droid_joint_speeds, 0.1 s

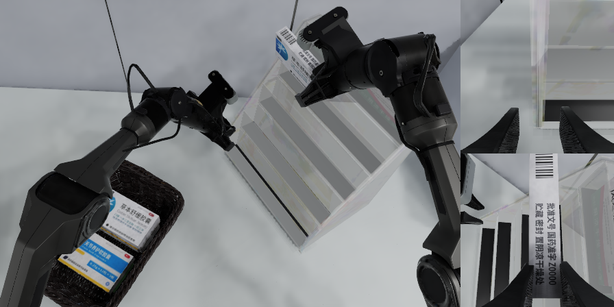R joints 15 101 -112 0 68 -24, 454 -184 354, 58 18 -80, 55 -81 21, 21. L joints -27 139 -119 -26 43 45, 511 -26 108, 32 -51 -79, -83 -56 2, 31. Camera -20 -7 897, 50 -3 -86, 1 -100 4

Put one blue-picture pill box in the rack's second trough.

[0.00, 0.00, 0.00, 0.00, 0.00, 0.00, 0.81, 0.00, 0.04, -0.04, 0.01, 0.00, -0.01, 0.70]
